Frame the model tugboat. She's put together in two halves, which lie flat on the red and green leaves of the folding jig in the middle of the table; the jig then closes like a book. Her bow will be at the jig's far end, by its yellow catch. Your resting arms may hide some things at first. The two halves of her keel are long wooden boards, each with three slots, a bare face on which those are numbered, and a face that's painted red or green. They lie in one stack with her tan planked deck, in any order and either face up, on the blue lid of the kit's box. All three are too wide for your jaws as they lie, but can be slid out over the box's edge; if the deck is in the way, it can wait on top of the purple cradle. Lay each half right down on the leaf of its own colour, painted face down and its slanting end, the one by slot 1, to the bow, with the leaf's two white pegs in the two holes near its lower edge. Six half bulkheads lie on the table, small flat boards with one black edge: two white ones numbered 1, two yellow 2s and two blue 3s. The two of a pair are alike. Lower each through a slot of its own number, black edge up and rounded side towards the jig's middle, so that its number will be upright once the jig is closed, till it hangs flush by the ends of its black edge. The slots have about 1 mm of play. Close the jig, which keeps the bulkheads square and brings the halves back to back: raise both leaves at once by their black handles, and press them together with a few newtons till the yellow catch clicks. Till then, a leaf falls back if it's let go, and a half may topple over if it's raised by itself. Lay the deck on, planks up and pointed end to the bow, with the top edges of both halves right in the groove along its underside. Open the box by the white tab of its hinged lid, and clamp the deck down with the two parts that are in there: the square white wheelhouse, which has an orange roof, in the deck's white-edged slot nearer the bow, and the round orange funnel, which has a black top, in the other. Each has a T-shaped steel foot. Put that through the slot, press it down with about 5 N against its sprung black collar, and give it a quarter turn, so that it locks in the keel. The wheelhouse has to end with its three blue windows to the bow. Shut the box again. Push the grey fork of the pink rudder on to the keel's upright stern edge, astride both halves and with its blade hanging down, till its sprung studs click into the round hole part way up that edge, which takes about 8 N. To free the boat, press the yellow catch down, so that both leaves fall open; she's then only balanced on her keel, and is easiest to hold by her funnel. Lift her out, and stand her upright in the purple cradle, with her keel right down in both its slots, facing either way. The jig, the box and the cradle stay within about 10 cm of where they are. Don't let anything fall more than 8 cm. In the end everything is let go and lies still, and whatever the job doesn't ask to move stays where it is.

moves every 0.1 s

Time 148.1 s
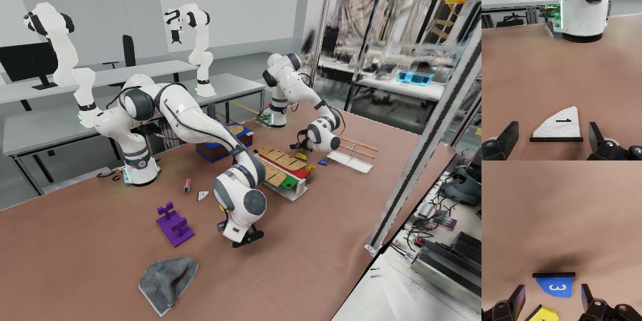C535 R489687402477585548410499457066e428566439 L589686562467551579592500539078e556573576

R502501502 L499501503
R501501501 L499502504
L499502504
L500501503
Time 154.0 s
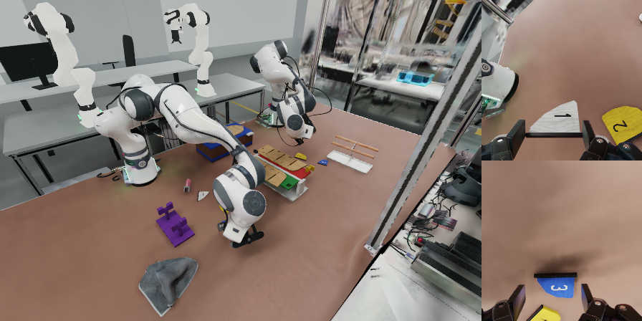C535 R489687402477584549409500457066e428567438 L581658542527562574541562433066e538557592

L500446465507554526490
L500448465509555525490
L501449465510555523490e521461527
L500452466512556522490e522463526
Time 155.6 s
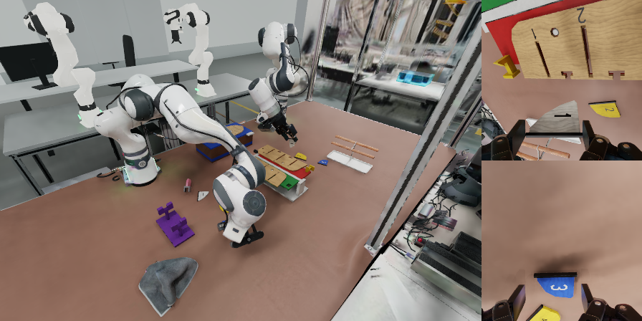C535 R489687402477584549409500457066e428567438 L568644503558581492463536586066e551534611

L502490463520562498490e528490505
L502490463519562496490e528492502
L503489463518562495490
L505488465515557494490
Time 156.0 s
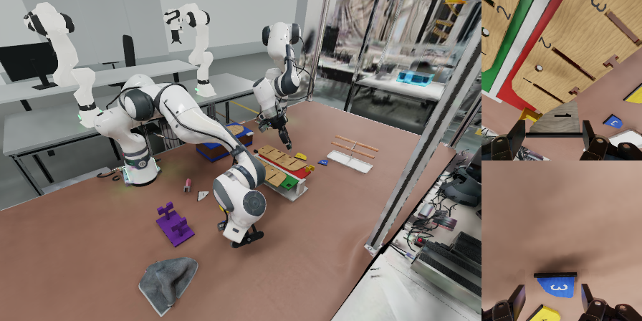C535 R489687402477584549409500457066e428567438 L564647493546585475525514596066e557533610

L506487467513553493490
L507488472510543493490
L507490476508536493490
L508499481504523495490
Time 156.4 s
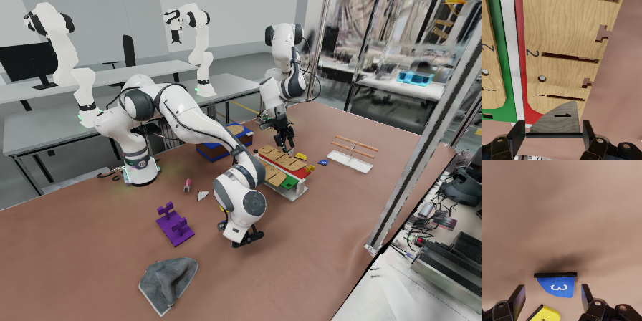C535 R489687402477584549410500457066e428567438 L562649487536587467565502576066e560533609

L508508485502515496490
L510512487500507497490
L511513487499503497490
L512505486499501497490
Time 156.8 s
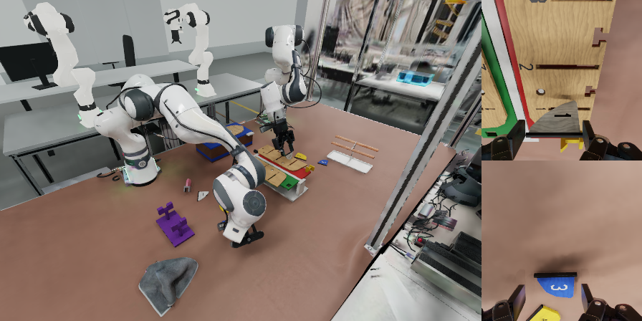C535 R489687402477584549410500457066e428567438 L561655487532588467572500569066e560534607

L513497486498501496490
L514491485497500497490
L514491486498500497490
L514491486498500497490
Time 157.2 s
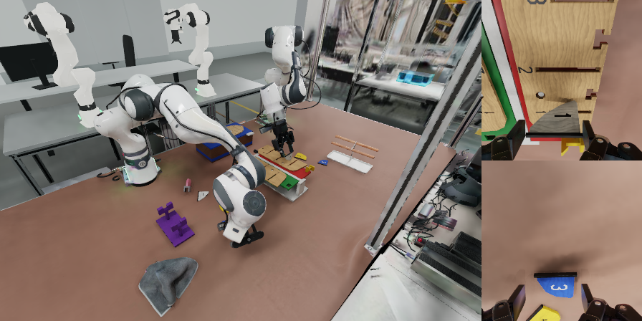C535 R489687402477584549409500457066e428567438 L561656487532588466572500569066e560535606

L514491486498500497490
L513491486498500497490
L509492488498499497490
L504495491
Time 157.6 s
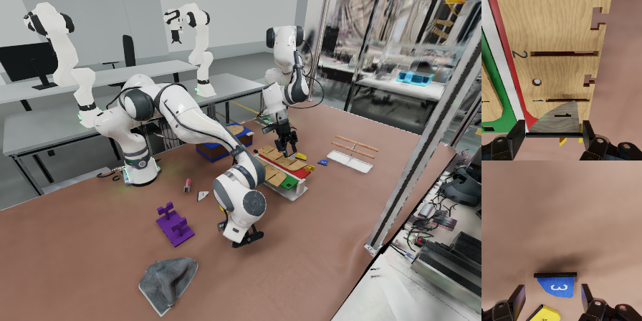C535 R489687402477584549409500457066e428567438 L565654484534587465573499568066e561535605

L499498496
hold
L499501502
L501500503
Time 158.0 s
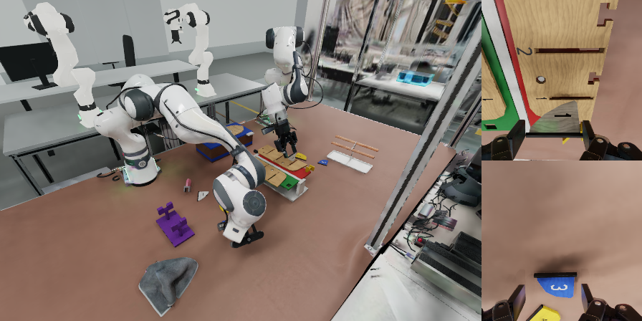C535 R489687402477584549409500457066e428567438 L564654483535587465572499569066e560536605

L501499502
L501498502
L500498502
L500498501
L500498502
L500498501
L500498501
L500498501
L501499501
L501499501
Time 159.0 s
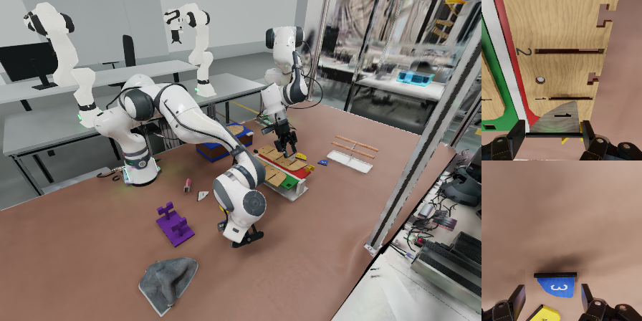C535 R489687402477584549409500457066e428567438 L564654483536587465572498569066e560536605

L501499501
L501499501
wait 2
L501502501500501502490
L502506500
L502506501
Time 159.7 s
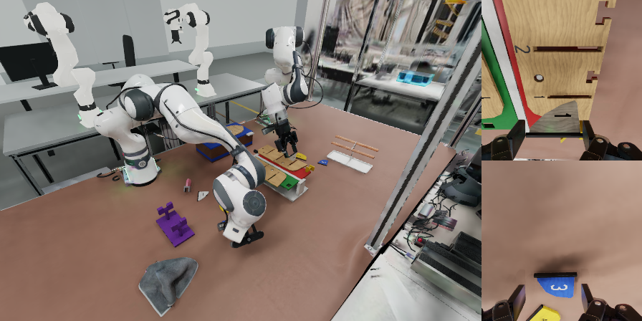C535 R489687402477584549409500457066e428567438 L565653483536587465572498570066e560536605

L501506501
L500506501500501503490
L499506501500502503490
L499506501500502503490
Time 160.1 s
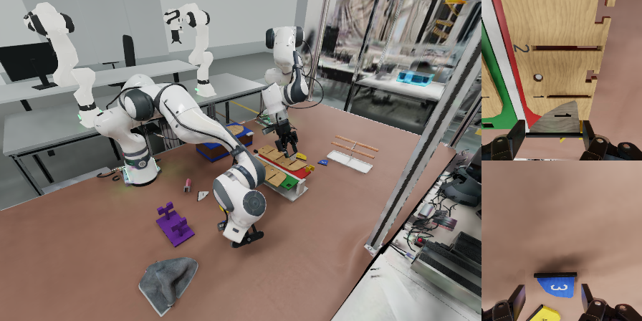C535 R489687402477584549409500457066e428567438 L565654483535587465572499570066e560536605

L499506501
L500504500
L499502500
hold
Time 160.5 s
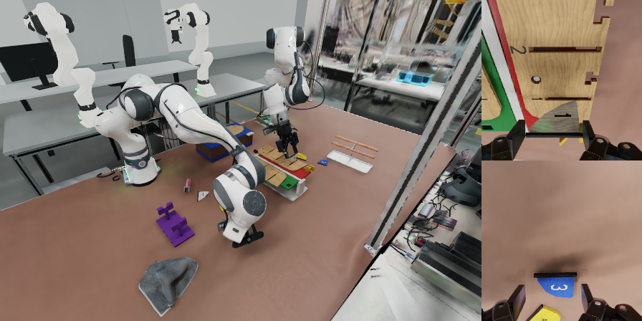C535 R489687402477584549409500458066e428567438 L566655483534587464573500569066e561536604

L497500500
L497501500
L497500500
hold
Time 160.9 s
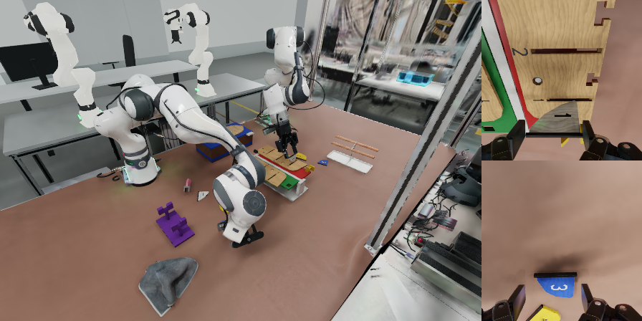C535 R489687402477584549409500458066e428567438 L565655484533587464573500568066e561536604

hold
hold
L501499499
L501499499
L501499499
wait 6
L501502499
L501504499
L501505499
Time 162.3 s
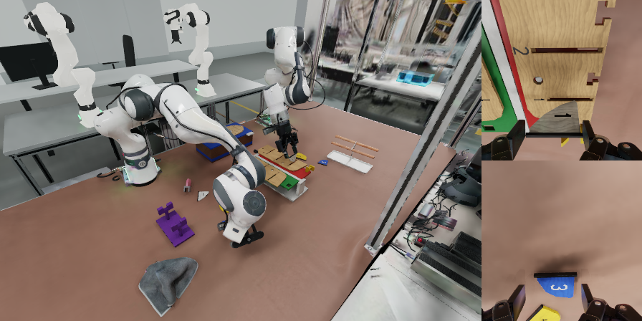C535 R489687402477584549409500458066e428567438 L565655483533587464573501568066e561536604

L501507499
L500507499
L500507499
L500507499
L500507499
L500506499
L500504499
L500502498
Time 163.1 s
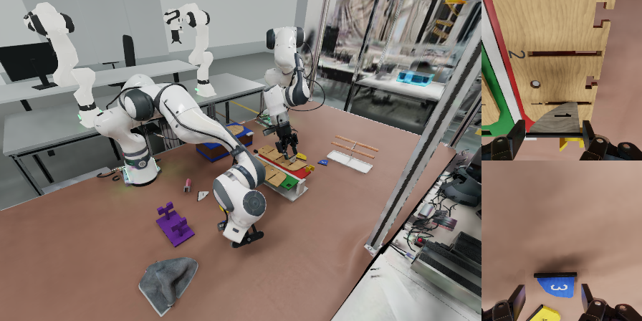C535 R489687402477584549409500458066e428567438 L566657484533588465573500568066e561536604

L499500497
L500499497
L500499498
L500499498
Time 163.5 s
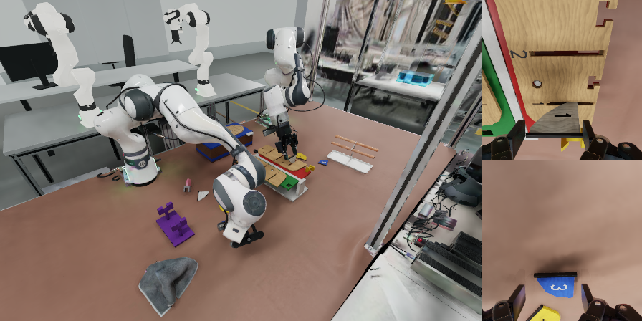C535 R489687402477584549409500458066e428567438 L565657483533588465573500568066e561537603

L501499499
hold
L503503502
L505507504
L507511506
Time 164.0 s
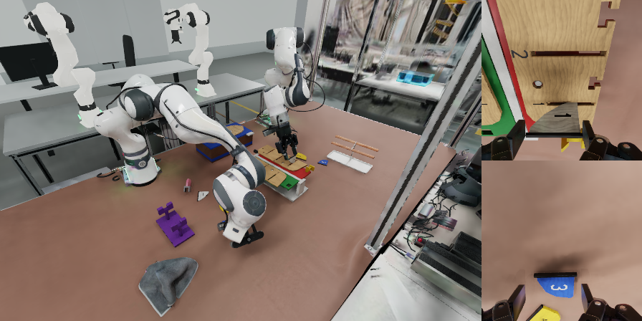C535 R489687402477584549409500458066e428567438 L565657483533588465573501569066e561537603

L508513508
L509514510
L510514511
L509513510
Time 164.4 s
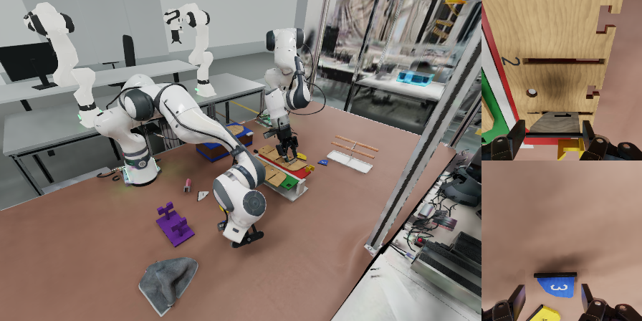C535 R489687402477584549409500458066e428567438 L566661484532588465572501569066e561538602

L508512509
L508511508
L507509508
L507506507
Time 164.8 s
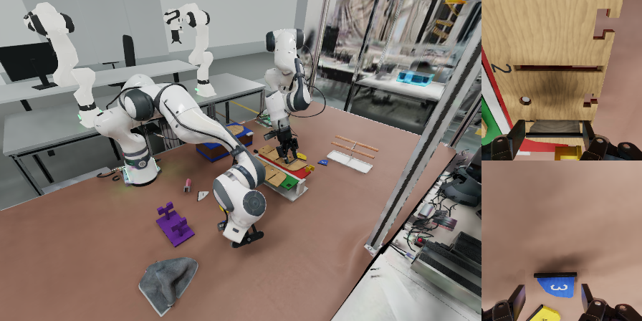C535 R489687402477584549409500458066e428567438 L567664485532588465572501569066e560539601

L507504507
L507504507
L507504507
L507504507
L507504507
L506504507
L507504507
L508504508
L509504509
L510504510
L511504512
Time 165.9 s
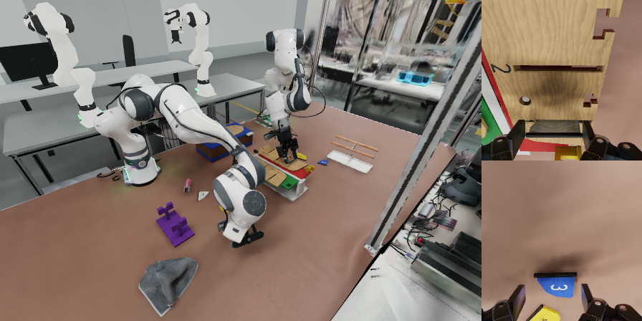C535 R489687402477584549409500458066e428567438 L567664485532588464573502569066e560539601

L512504513
L513504513
L511502511
L509500509
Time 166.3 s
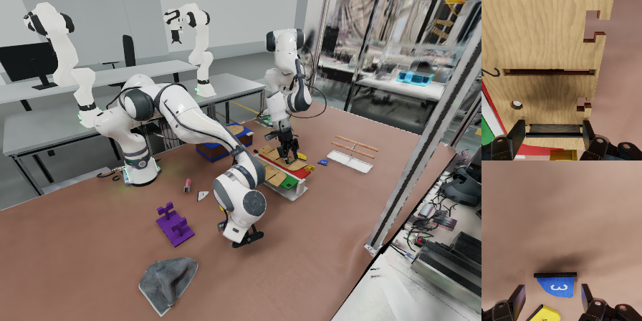C535 R489687402477584549409500458066e428567438 L568666486532588465573501569066e561538601

L508498508
L508498508
L507498507
L506496506
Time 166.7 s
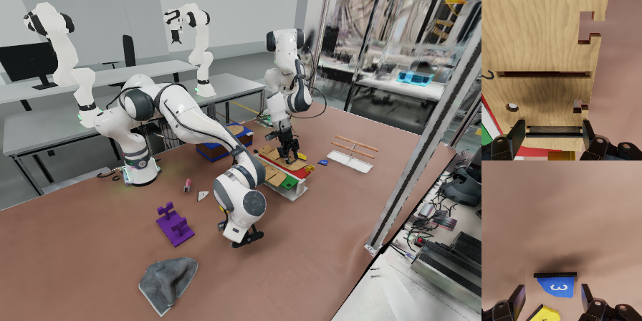C535 R489687402477584549409500457066e428567438 L569666487532588464573501568066e561538601

L505496506
L505496505
L505496505
L505496505
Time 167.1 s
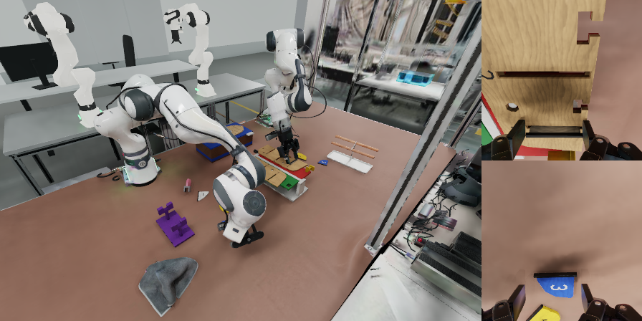C535 R489687402477584549409500457066e428567438 L569666487532587464573502568066e561538601

L505497505501499498514
L505497505501499498513
L505497505501499498513
L503497505
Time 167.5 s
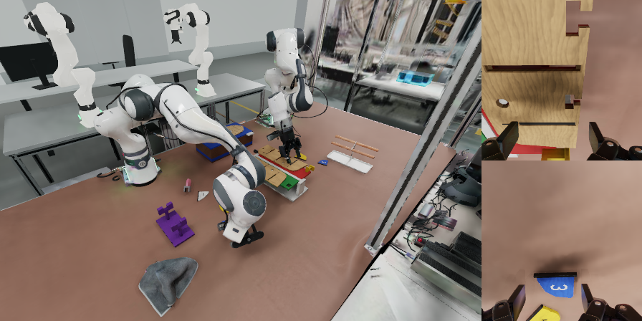C535 R489687402477584549409500457066e428567438 L572666488534587464573500569079e561538601

L495497503
L491498502
L491499501
L494501500
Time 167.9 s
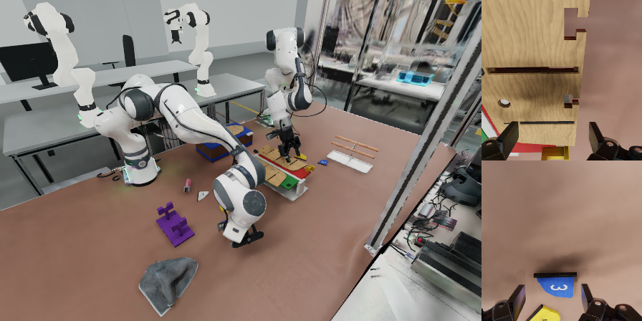C535 R489687402477584549409500457066e428567438 L571665488534587464573499568079e561537602

L498502499
L500502499
L501502499
L501502499
L501502499
L501502499
L501502499
hold
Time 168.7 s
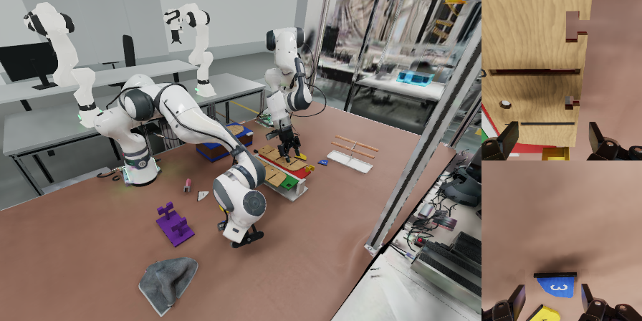C535 R489687402477584549409500457066e428567438 L571665489534587465573500569079e561537602

hold
hold
L499501499
L499501499
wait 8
L499500498
L499499498
L499499498
L499499498
L499499498
L499499498
L499500498
hold
hold
hold
hold
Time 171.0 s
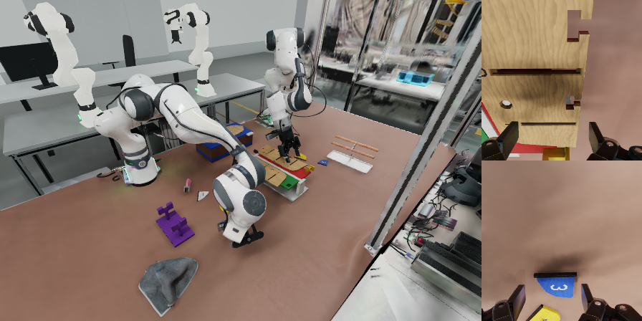C535 R489687402477584549410500457066e428567438 L570665488534587465573500569079e561537602

R499504501499499500500
R498508502
R498512502
R498515502
R498515501
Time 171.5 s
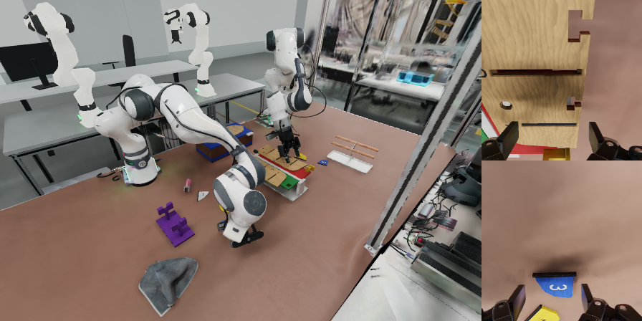C535 R488687403476584549410499457066e428567439 L570665488534587464573500569079e561538602

R499514500
R500512499
R501511499
R501511499
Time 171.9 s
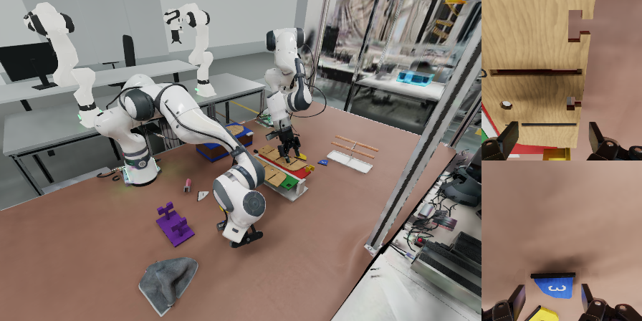C535 R488688403476584549410499457066e428567439 L570665488534587464573500569079e561538602

R501511499
R501510499
R500507500
R500504500
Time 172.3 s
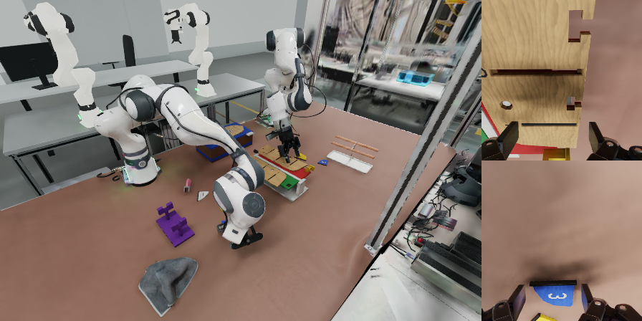C535 R488691403477585548410499457066e428567439 L570665488534587465573500569079e561538602

hold
hold
R500498499
R500498499
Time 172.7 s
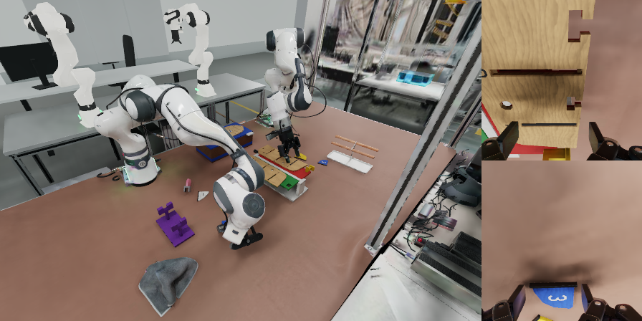C535 R488691403477585548410499457066e428568438 L570665488534587465573500569079e561538602

R500498499
R500498499
R500498499
R500498499
R500498499
R500498499
R500498499
R500498499
R500498499
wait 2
R500499500501500500477
R500500501501500500477
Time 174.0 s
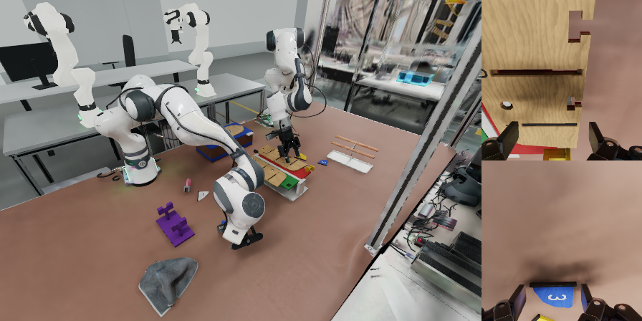C535 R488691402477585547410500457059e428567438 L570665488534587465573500569079e561538602

R500500501501500500479
R500500501501500500489
R500500501501500500489
R500500502501500500489
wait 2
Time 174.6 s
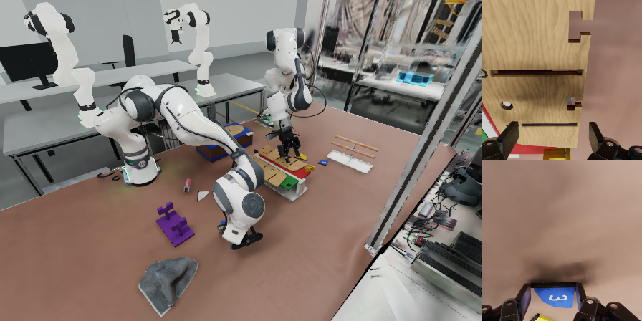C535 R488691403477585548410500456054e428567438 L570665488534587465573500569079e561538602

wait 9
R501492500 L501491501
R501484500 L501483501
R502473504499499502490 L505470503500496502500
R502463509497498504490 L509459506501491502500
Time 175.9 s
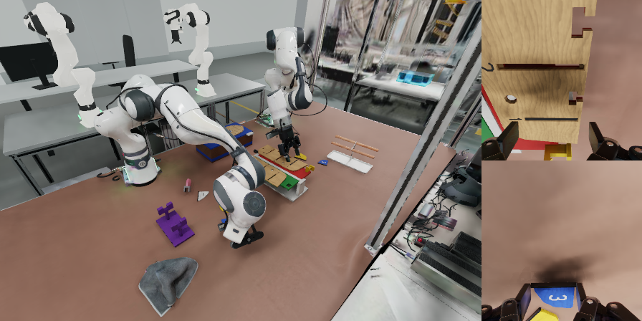C535 R489687403476584549410500456054e428566439 L570662488533588465571501570079e562536603

R504453521493494511490 L521457513502481505500
R505448531489491518490 L529460519504473507500
R508442542482488523490 L539466525505463509500
R511439547477486525490 L547471528506455510500
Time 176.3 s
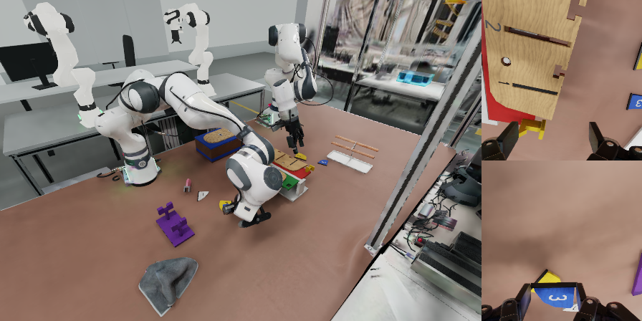C535 R491672413460582540416484448054e430561447 L578652493534591478549503587079e564532609

R511437548472485523490 L551478529505449508500
R510436545468485521490 L553484529505445506500
R509436541464484516490 L554498528505444502500
R509437539462484511490 L554509527506443499500
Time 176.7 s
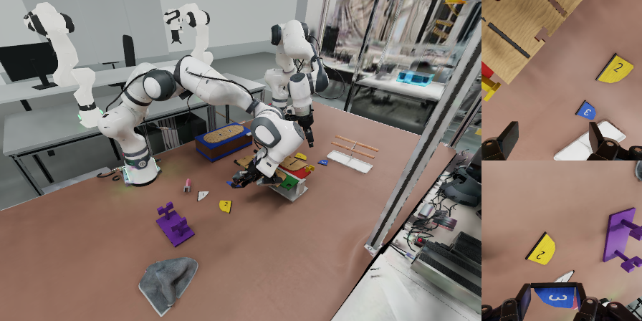C535 R496653430439579508432453444054e434556464 L593647503532595502497499600079e568532609

R510440540460483504490 L553526523506445495488
R509443541458483499490 L552540520507446492488
R507456544458482491490 L551551517507449489489e507541447
R504467546458480485490 L550556516508451488500e509547445
